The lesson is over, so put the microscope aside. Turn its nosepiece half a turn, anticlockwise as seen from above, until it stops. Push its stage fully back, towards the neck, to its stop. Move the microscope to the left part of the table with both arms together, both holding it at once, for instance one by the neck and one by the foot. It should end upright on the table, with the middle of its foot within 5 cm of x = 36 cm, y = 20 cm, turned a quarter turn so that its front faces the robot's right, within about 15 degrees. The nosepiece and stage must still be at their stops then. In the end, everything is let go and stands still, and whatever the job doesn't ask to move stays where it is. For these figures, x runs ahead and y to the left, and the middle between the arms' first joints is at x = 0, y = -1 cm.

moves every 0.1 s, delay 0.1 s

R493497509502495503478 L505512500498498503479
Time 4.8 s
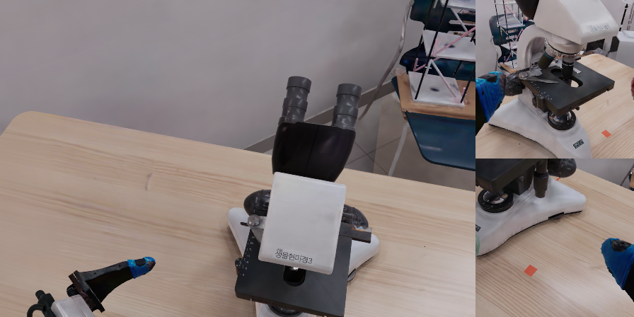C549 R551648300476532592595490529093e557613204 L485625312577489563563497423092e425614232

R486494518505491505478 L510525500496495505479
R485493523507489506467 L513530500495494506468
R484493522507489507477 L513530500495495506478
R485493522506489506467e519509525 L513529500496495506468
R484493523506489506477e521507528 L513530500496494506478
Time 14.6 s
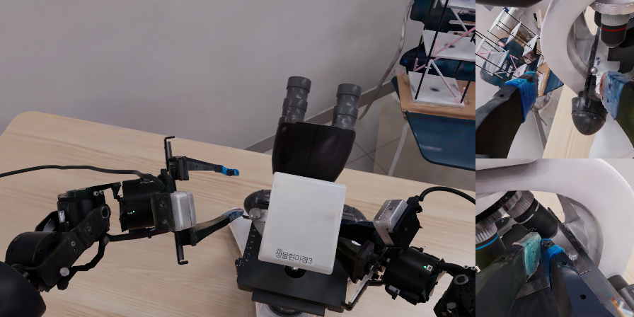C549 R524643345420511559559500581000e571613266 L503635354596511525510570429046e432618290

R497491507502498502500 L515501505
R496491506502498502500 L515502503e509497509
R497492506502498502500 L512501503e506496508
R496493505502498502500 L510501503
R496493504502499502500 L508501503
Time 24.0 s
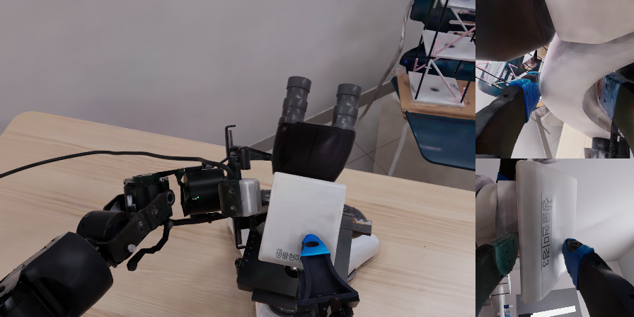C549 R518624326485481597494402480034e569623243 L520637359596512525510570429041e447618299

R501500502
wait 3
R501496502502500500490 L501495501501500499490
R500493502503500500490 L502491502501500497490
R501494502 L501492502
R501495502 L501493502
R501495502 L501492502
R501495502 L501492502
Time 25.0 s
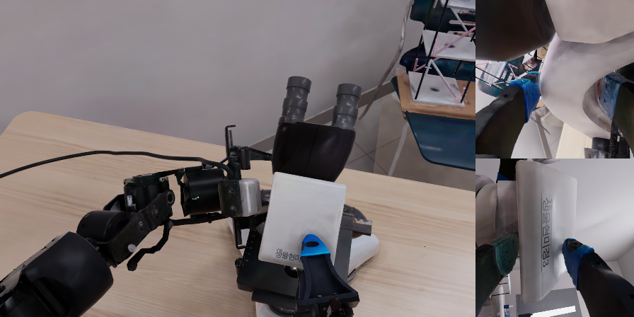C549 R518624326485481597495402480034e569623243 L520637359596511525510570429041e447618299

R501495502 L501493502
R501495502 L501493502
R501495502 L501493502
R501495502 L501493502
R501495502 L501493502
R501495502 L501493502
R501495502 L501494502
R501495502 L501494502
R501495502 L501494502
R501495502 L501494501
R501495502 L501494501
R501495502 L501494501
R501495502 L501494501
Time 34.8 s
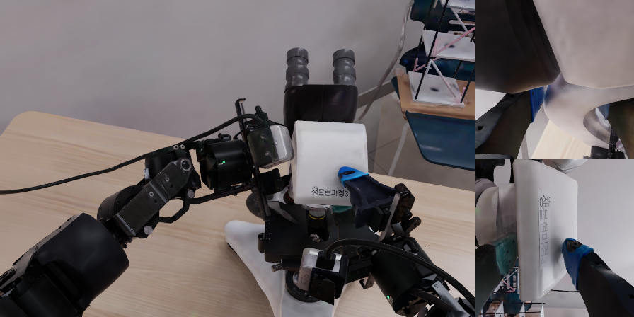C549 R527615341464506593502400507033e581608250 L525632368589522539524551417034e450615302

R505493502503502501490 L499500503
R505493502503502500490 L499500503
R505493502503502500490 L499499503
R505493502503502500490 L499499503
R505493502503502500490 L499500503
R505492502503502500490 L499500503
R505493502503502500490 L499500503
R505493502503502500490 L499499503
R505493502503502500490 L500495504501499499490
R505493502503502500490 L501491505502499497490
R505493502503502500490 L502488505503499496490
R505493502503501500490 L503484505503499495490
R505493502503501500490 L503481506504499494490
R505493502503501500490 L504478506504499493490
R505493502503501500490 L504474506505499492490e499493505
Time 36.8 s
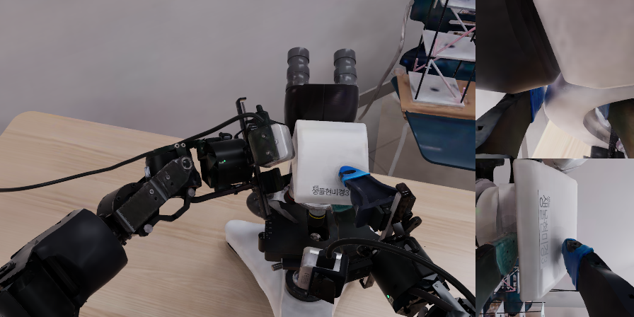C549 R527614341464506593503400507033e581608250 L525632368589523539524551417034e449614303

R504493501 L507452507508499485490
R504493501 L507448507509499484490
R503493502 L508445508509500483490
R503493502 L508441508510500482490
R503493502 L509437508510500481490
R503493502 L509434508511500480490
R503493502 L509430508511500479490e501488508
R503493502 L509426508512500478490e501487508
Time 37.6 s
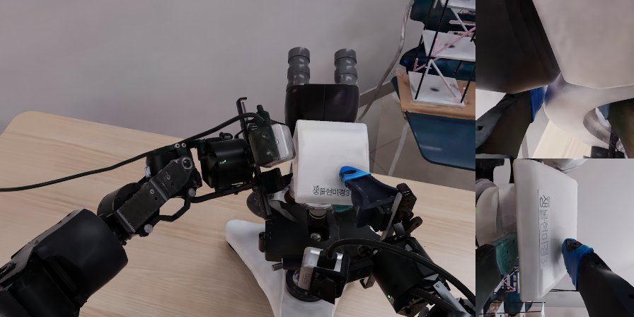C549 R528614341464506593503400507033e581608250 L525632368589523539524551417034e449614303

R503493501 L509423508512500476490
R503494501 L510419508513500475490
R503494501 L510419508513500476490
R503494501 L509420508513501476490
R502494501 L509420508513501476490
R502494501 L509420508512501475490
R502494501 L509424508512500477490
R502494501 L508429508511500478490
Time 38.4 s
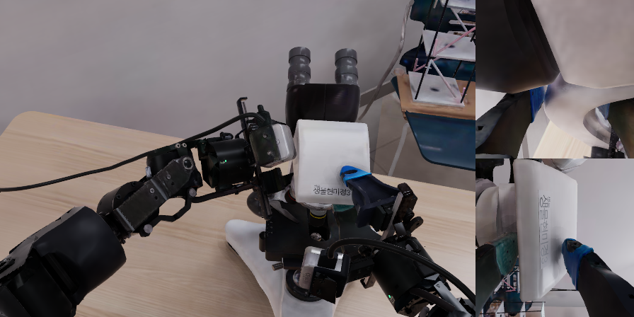C549 R528614341464506593503400507033e581608250 L526632368589522539524551417034e449613304

R502494501 L508433508511500479490
R502494501 L507437508510500480490
R503494502 L507440508509500482490
R503494502 L507445507509500483490
R502494501 L506449507508500484490
R502494501 L506452507507499485490
R502494501 L505456507507499486490
R502494501 L504460507506499487490
R502494501 L504464507506499488490
R502494501 L503469507505499490490
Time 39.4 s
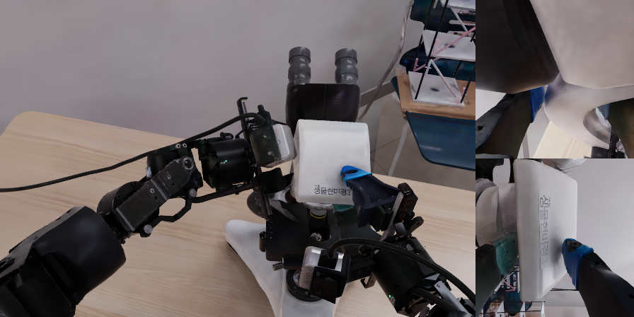C549 R528614341464506593503400507033e581608250 L526632368589522540524551417034e449613304

R502494501 L503472506505499491490
R502494501 L502476506504499492490
R502494501 L501480506503499493490e498493504
R502494501 L501484505503499494490e498493504
R502494501 L500488505502499496490
R502494501 L499492505502499497490
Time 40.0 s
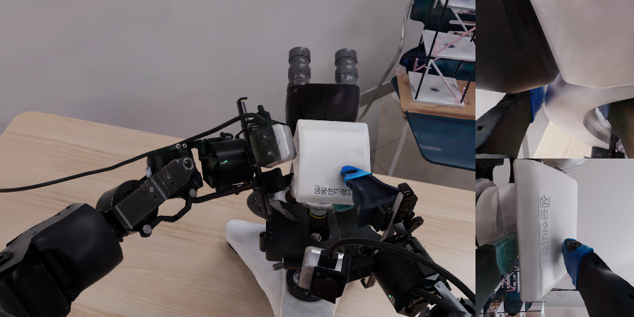C549 R528614341464506593503400507033e581608250 L526632368589522540524551417034e448612304

R502494501 L498496504501499498490
R502494501 L498499503501499499490
R502494501 L498498503
R502494501 L498498503
R503494502 L498498503
R503494502 L498498503
R502494501 L498498503
R502494501 L499498503
R503494501 L499498503
R503494501 L499498503
R503494501 L499498503
R503494502 L499498503
R503494502 L499498503
R502494501 L499498503
R502494501 L499498503
R503498501501501500490 L499498503
R503503501499501499490 L499498503
R503506500498501499490 L499498503
R504510499497501498490 L499498503
R504510499497502499514 L499497503
R504509500497502499505 L499497503
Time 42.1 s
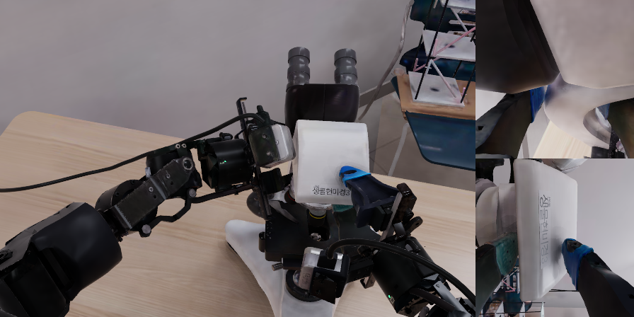C549 R528614341464505593503400507034e581608250 L525632368589522539524551417034e448611304

R503509499497501498500 L499497503
R497512498495498498500 L499498503
R497512498495498498500 L500498503
R497511498496498499500 L500497503
R497511498496499499500 L500497503
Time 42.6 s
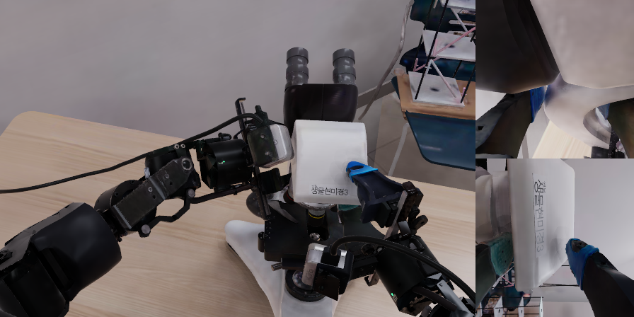C549 R529614342466505594503400506039e581608250 L525632368589522539524551417034e448611304

R497511498496499499500 L500498503
R497511497496499499500 L500498503
R497511497496499499500 L500497503
R497511498496498499500 L500497503
R496511497496498499500 L499498503
R496511497496498499500 L499498503
R496511497496498499500 L499498503
R496511497496499499500 L500498503
R496511497496499499500 L499498503
R496511497496498499500 L500497503
R496511497496498499500 L500498503
R496511497496498499500 L499498503
R495511497496498499500 L500497503
R498509498497499499460 L500495504501499498490
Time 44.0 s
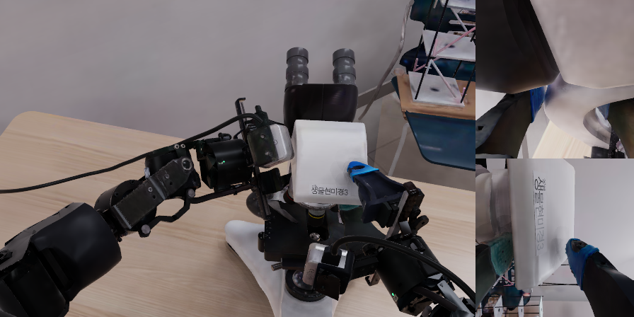C549 R530614342467505594503400506039e581608250 L525632368589522539524551417034e448611304

R501507498497500499460 L501492505502499497490
R501499499500500500465 L502490504502499497490
R500495499502500501465 L502489505502499496490
R501491500503500501465 L502487505503499496490
R501487501505500501490 L503485505503499495490
R500484501506500501490 L502484505503499495490
R500480501507500502490 L502483506503499494490
R500479501508500502490 L502482506503498494490
R500479501508500502490 L503480506504499494490
R500478501508500502490 L503480506504499493490
R500477501508500502490 L503479506504499493490
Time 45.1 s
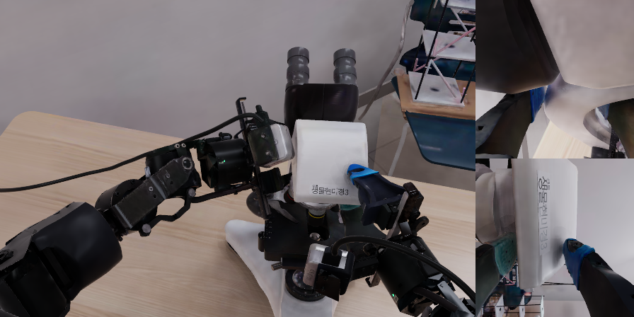C549 R530614342467505594503400507035e581608250 L525632368589522539524551417034e448611305

R500476501509500502490 L503477506504499493490
R500476501509500502490 L503476506504499493490
R500475501509500502490 L503475507504499492490
R500474501510500502490 L503474507504499492490
R499473501510500502490 L504473507505499492490
R499472501510500502490 L504471507505499491490
R499472501510500502490 L504470507505499491490
R499471501511500502490 L504469507505499490490e499492505
R499470501511500502490 L504468507505499490490e500492505
R499469501511499502490 L504467507506499490490
R499468501512499502490 L504465507506499489490
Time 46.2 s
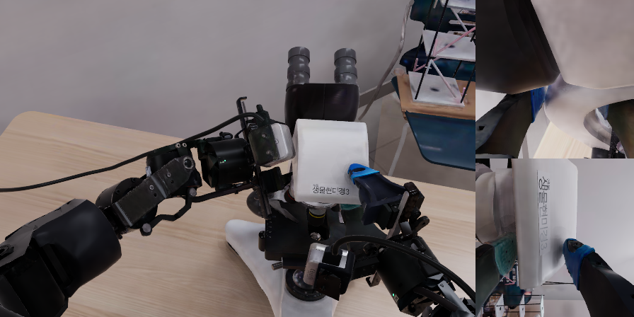C549 R530614342467505594503400507035e581608250 L526632369589522539524551417034e448610305

R499468501512499502490 L504464507506499489490
R498467501512499502490 L504463507506499489490
R498466501513499502490 L505462507506499488490
R498465501513499502490 L505460507507499488490
R498464501513499503490 L505459508507499487490
R498464501513499503490 L505458508507499487490
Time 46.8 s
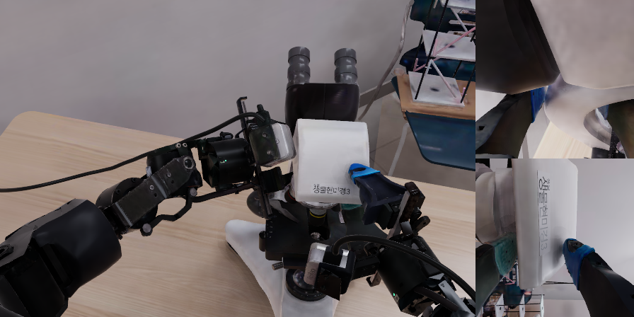C549 R530614342467505594503400507035e581608250 L526632369589522539524551417034e448610305

R498463501514499503490 L505457508507499487490
R498462501514499503490 L505456508507499486490
R498461501514499503490 L505454508507499486490
R497460501515499503490 L506453508508500485490
R497460501515499503490 L506452508508500485490
R497459501515499503490 L506451508508499485490
R497458501516499503490 L505450508507499485490
R497458500516498503490 L505449508507500484490
R496457500516498503490 L505448508507500484490
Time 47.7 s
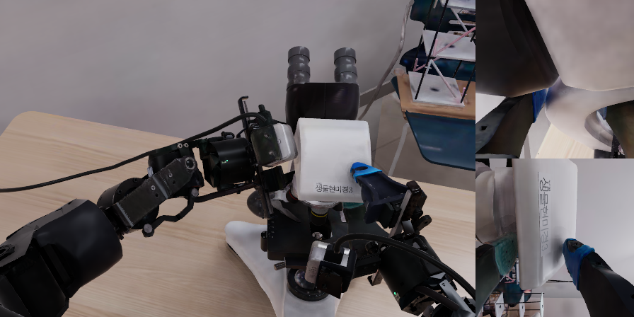C549 R531614342468505595503400506034e581608250 L526631369589521540524552418032e448610305

R495457500516498503490 L505448508507500484490
R495457500516498503490 L505448508508500484490
R496460500515498503490 L504454508507500486490
R496464500514498502490 L503459507506500487490
R496467500512498502490 L502464507505499489490
R496470500511498502490 L502469507504499490490
R496473500510498502490 L501474506504499491490
R496476500509498502490 L500479506503499493490
R496479500508498501490 L499484505502499494490
R497482500507499501490 L498489505502499496490
R497481500507499501490 L498488505502499496490
R497481500507499501490 L499488505502499496490
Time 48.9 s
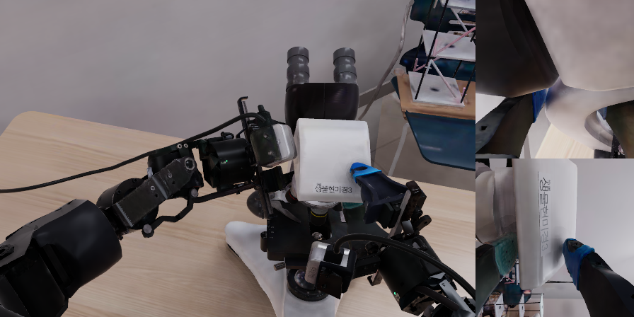C549 R531614342468505595503400506034e581608250 L526631369589521540524552418032e448610305

R497481500507499501490 L499488505502499496490
R497481500507499501490 L499488505502499496490
R497481500507499501490 L499488505502499496490
R497481500507499501490 L499488505502499496490
R497481500507499502490 L499488505502499496490
R497481500507499501490 L499488505502499496490
R497481500507499501490 L499488505502499496490
R497481500507499501490 L499488505502499496490
R497481500507499501490 L499488505502499496490
R497481500507499501490 L499488505502499496490
R497481500507499501490 L499488505502499496490
R499481501507499501490 L500488506502499496490
R500481502506500502490 L502488506502499496490
R500481504506500501490 L503488507502499496490
R500480506506500501490 L502488509502499496490
R500479508505500501490 L502488510501499496490
R500479509505500501490 L502488511501499496490
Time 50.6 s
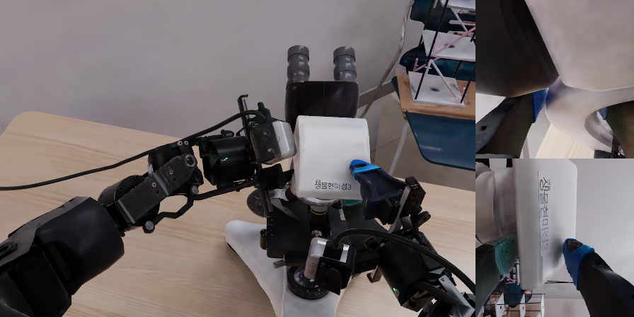C549 R531614343468507595503400508034e581608251 L526631370589522539524550417032e449610306

R501479509506500501490 L502488511502499496490
R501479509506500501490 L502488511502499496490
R501479509506500501490 L502489511502498497490
R501479508506500501490 L502489510502498497490
R501478507506500501490 L501488509503498497490
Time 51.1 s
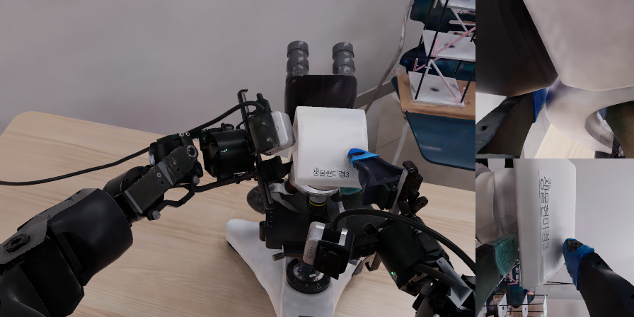C549 R531613347468508594503401510034e580609254 L526631373590522539525548416031e452609307

R501478505507500501490 L502487508504499497490
R501477504508500501490 L502486507504499497490
R501476503508500501490 L502485507504499497490
R501476503508500501490 L502484506505499496490
R500475503509500501490 L502483506505499496490
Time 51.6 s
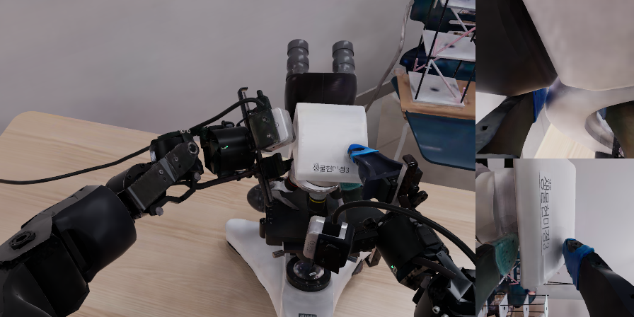C549 R531613347468509594504401510034e580609254 L526631373590522538525547415031e453608308

R500475502509500501490 L502483506505499496490
R500475502509500501490 L502484506505499496490
R500475502509500501490 L501484506505499496490
R500475502509500501490 L501483506505498496490
R500475502509500501490 L501484506505498496490
R500475502509499501490 L502484506505499496490e499493503
R500476502508499501490 L502484506505499496490e500493504
R500477502508499501490 L501484506505499496490
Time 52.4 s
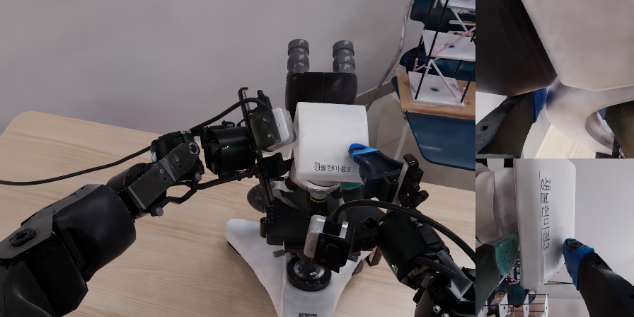C549 R531613348468509594504401510034e580609254 L527631373590522539525547415031e453607308

R499477502508499501490 L501484505505499496490
R499478502508499501490 L501484505505499496490
R499477502508500501490 L501484505504499496490
R499477502508500501490 L501484505504499496490
R499477501508499501490 L501484506505499496490
R499478501508499501490 L501484505505499496490
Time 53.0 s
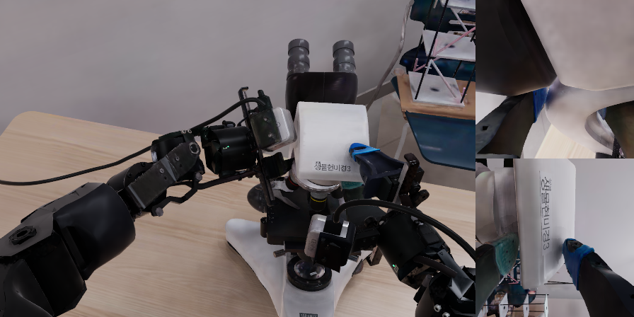C549 R531613348468509594504401510034e580609254 L526631373589522539525547416031e453607308

R499478501508499501490 L501484505505499496490
R499477501508499501490 L501484505505499496490
R499478501508499501490 L501484506505499496490
R499477501508499501490 L501484506505499496490
R499478502508500501490 L501484506504499496490
R499478502508499501490 L501484505504500496490
R499478501508499501490 L501484505505499496490
R499477501508500501490 L501484505505499496490
R499478501508500501490 L501484505505499496490
R499478501508500501490 L501484506505499496490
R499478501508500501490 L501484506505499496490
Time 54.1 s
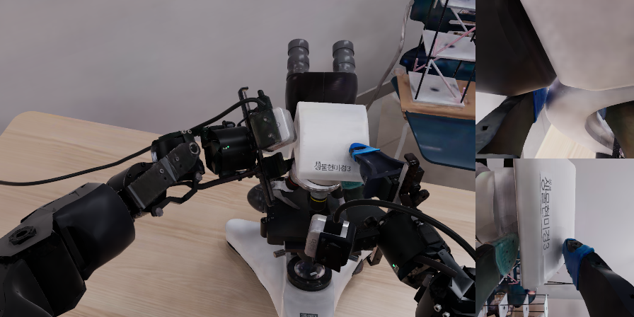C549 R531613348468509594503401510034e580609254 L526631373589522539526547416031e453607308

R499478501508499501490 L501484505505499496490
R499478501508499501490 L501484505505500496490
R499477501508500501490 L501484505505499496490
R499478501508500501490 L501484505504499496490
R499478501508499501490 L501484506504499496490
R499478501508499501490 L501484506504499496490
R499478501508499501490 L501484506504499496490
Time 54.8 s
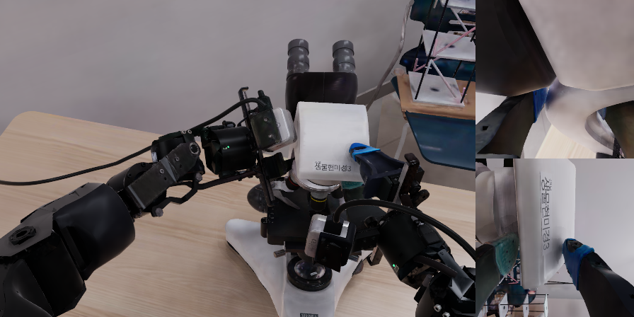C549 R531613348468509594503401510034e580608254 L527631373589522539525547416031e453607308

R499478501508499501490 L501484505504499496490
R499478501508499501490 L501484506504499496490
R499478501508499501490 L501484506504499496490
R499478501508499501490 L500484506504499496490
R499478501508499501490 L501484505504500496490
R499478501508499501490 L501484505504499496490
R499478501508499501490 L500484506504499496490
R498478501508499501490 L500484506504499496490
R498478501508500501490 L500484505504499496490
R498479501508499501490 L500484506504499496490
R498479501508499501490 L500484506504500496490
R498478501508499501490 L500484506504500496490
R498478501508500501490 L500484505504499496490
